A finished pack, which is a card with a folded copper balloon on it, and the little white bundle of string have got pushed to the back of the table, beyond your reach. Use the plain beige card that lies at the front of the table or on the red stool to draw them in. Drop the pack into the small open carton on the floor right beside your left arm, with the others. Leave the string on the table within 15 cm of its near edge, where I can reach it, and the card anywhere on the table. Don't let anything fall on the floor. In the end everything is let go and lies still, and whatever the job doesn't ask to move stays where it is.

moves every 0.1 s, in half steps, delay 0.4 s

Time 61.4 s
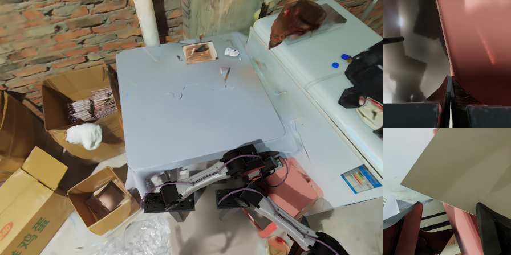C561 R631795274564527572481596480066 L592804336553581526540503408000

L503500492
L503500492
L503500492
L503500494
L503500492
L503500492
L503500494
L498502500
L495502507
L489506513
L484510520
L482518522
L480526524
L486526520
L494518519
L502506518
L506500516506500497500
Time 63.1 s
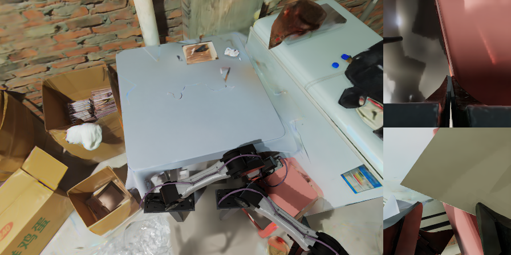C561 R631795274564527572481596480066 L591805336553581525540502408000

L507498511506500497500
L511496507506502497500
L511496505
L512496503
L512496503
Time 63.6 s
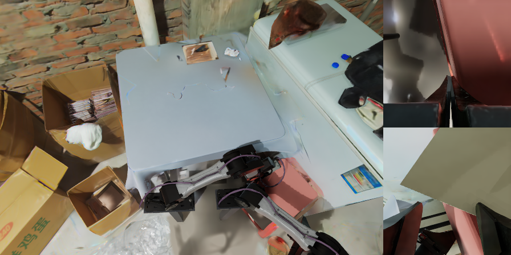C561 R631795274564527572481596480066 L590809336552582523539501408000

L512496503
L510496503
L512494503
L510494503
L512494503
L510494503
L512494503
L510494503
L510494503
L510494503
L510494503
L510494503
L514494499
L516494496
L518494494
L519494492
L519494492
L519494490
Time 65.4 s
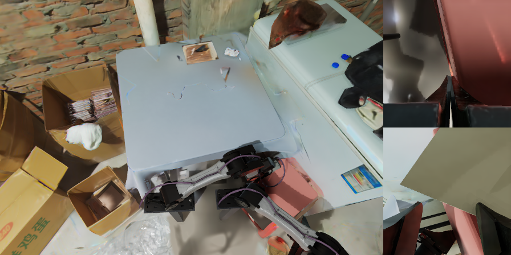C561 R631795274564527572481596480066 L590809336552582524540502408000

L519494490
L519494490501502494500
L519494490501502494500
L519494490501504494500
L519494490501504494500
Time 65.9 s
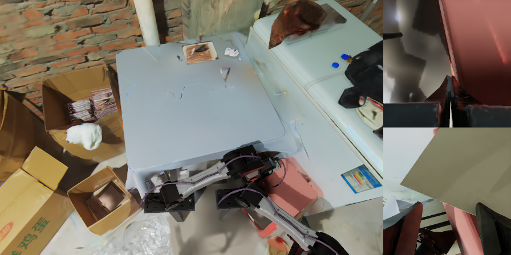C561 R631795274564527572481596480066 L590809336551582525540503408000

L519494490501504494500
L519494490501504494500
L519494490501504494500
L519494490501504494500
L519494490501504494500
L519494490501504494500
R498502502 L521494488501504494500
R496502504 L523494488501504494500
R495502507 L523494488501504494500
R495502509 L523494488501504494500
R493502511 L523494486499504494500
R491504513 L523494486499504494500
R491502513 L523494486499504494500
R493502511 L523494486499504492500
R493502511505500506500 L523494488499504492500
R493502511505500506500 L523494486499504492500
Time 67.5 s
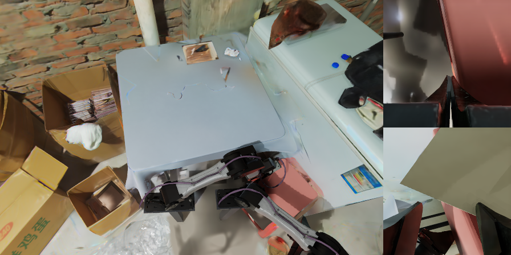C561 R631795275564527572483596479066 L590809336550583526540504409000

R493502511505500506500 L523494486499504492500
R493502511505500506500 L523494486499504492500
R493502511505500506500 L523494486499504492500
R493500511505500506500 L523494486499504492500
R493500511505498506500 L523494486499504492500
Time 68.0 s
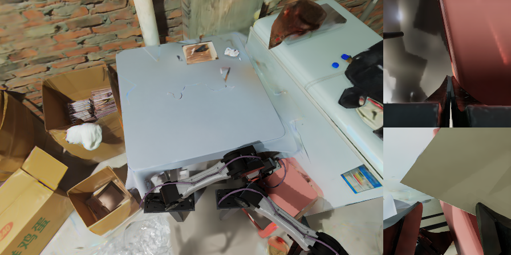C561 R631795275564527572484596478066 L590809336550583526540504409000

R493502511505498506500 L523494486499504492500
R493500511505498506500 L523494486499504492500
R493500511504498504500 L523494486499504492500
R493500509 L523494486499504492500
R493500509504498504500 L523494486499504492500
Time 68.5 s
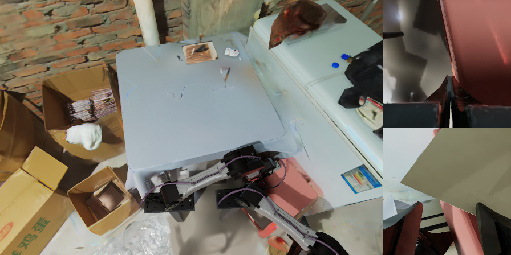C561 R631795275565527571484596478066 L590809336550583526540504409000

R495500511504498504500 L523494486499504492500
R495500513 L523494486499504492500
R497500514 L523494486499504492500
R500500516 L523494486499504492500
R500498516 L523494486499504492500
R500498518505500506500 L523494486499504492500
R500498516505500506500 L523494486499504492500
R500498518505500506500 L521494486499504492500
R498496518505498506500 L523494486499504492500
R496496517506498503500 L523494488499504492500
R495496515506498503500 L523494488499504492500
R495496515506500503500 L521494488499504492500
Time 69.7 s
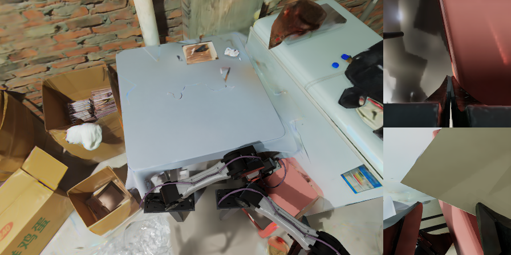C561 R632796275565527571484596478066 L590809336550583526540504409000

R495496515506500503500 L523494486499504492500
R493496515506498503500 L523494488499504492500
R493496515506498503500 L521494488499504492500
R493496515506498503500 L521494488499504492500
R493496515506498503500 L523494488499504492500
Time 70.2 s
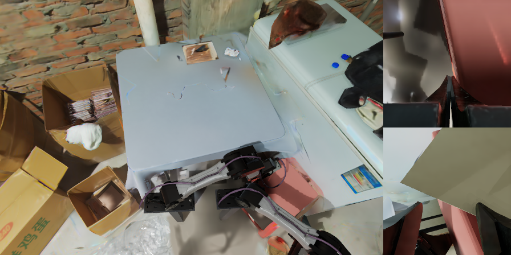C561 R632796276565528571483596477066 L590809336550583526541504409000

R493496515506498503500 L523494488499504492500
R493496515506498503500 L523494488499504492500
R493496515506498503500 L521494486499504492500
R493496515507498505500 L523494486499504492500
R498496516506498503500 L521494486499504492500
R502496520506498503500 L521494486499504492500
R504494524508498503500 L521494488499504492500
R507494525508498503500 L521494488499504492500
R507494525508500503500 L521494488499504492500
R509492525508500503500 L521494488499504492500
R509492527508498503500 L521494488499504492500
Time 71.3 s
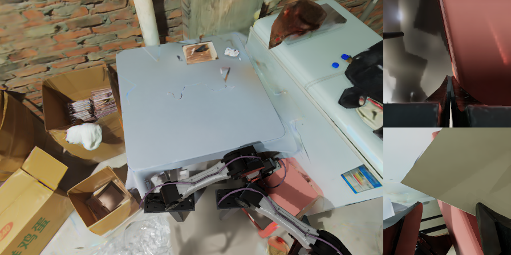C561 R633796276565528571483596477066 L590809336550583526541504409000

R509492527510498503500 L521494488499504492500
R507490527510498503500 L521494488499504492500
R507490527510498503500 L519494488499504492500
R505490528510498501500 L519494488499504492500
R503490526510496501500 L519494490499506492500
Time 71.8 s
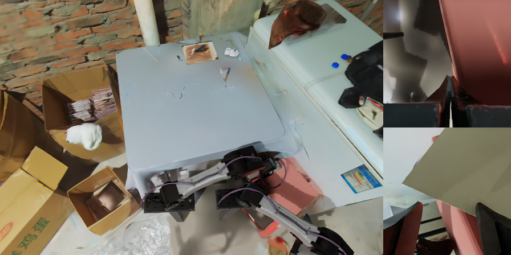C561 R636796278565530570483595476066 L590809336550583526541505409000

R498490522512496499500 L519494490499506492500
R496490521512496499500 L519494490499506492500
R494490519512496499500 L519494490499506492500
R494490519512496499500 L519494490499506492500
R492490519512496499500 L519494490499506492500
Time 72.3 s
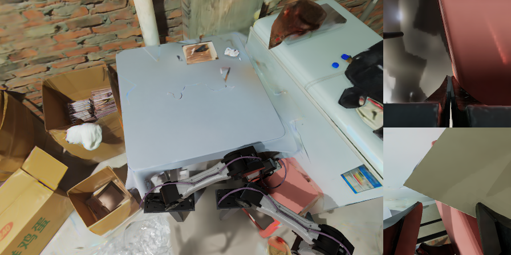C561 R638796279565531569481595475066 L590809336550583526541504409000

R492490519512496499500 L519494490499506492500
R492490519510496497500 L519494490499506492500
R492490519510496497500 L519494490499506492500
R492490517510496497500 L519494490499506492500
R492490517512496499500 L519494490499506492500
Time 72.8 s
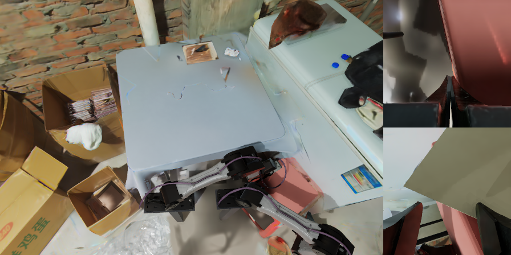C561 R638796280565531569480595476066 L590809336550583527541504409000

R492490517512494499500 L519494490499506492500
R492490517512494499500 L519494490499506494500
R492490517512496499500 L519494490499506492500
R496490521512496499500 L519494490499506492500
R498490522512496499500 L519494490499506494500
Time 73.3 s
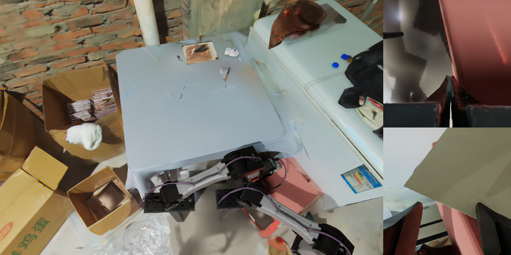C561 R638796280565531569481595476066 L590809336550583527541504409000

R503490526510494499500 L519494490499506492500
R503492528512494499500 L517494490499506494500
R503492528512494499500 L517494490499506494500
R505492530512496499500 L517494492499506494500
R503492530512496499500 L515494492499504494500
R501492532514494501500 L514494495499504494500
R497494530514494501500 L512494497499504494500
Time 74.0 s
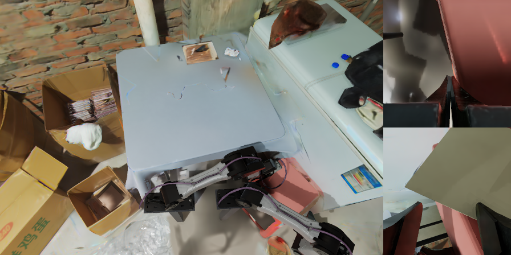C561 R640796280565531569481595475066 L591809336550582527541504409000

R493496529514494501500 L510494499
R491496527514494501500 L510494499
R489496525514494499500 L510494499
R486496524514492499500 L510494499
R486496524512492499500 L510494499
